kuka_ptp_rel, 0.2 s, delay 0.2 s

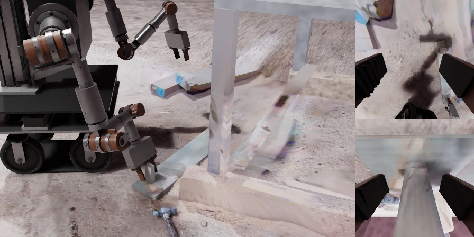R joints -79 82 36 -85 -10 91 -76, 291 -223 55, 34 -27 -90, 62 78 0, 71. L joints -113 -108 75 -118 23 120 -25, 459 435 327, 25 -2 -97, 59 -79 17, 72. Camera 375 -1776 1210, 2 87 -49, 100 -3 0

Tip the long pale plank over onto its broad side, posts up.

R: PTP_REL {A1 1.69, A2 -1.35, A3 0.63, A4 -6.76, A5 1.83, A6 6.49, A7 -1.70}
R: GRIP(71.9)
